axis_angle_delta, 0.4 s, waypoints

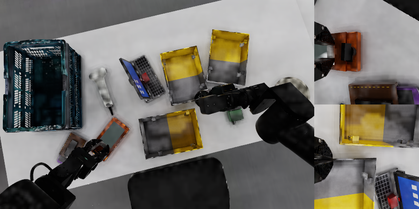R 454 -153 55, 19 39 -90, 98 -4 19, 3. L 378 241 46, 25 -32 -91, 79 62 1, 24. Camera 384 24 853, 11 -2 -99, -25 -97 -1

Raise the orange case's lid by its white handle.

right position: 0.2 0.4 -0.4; rotation: 0.67 -0.40 0.63 0.8; gripper: 2.3
left rotation: 0.35 0.33 0.88 0.1; gripper: 0.0
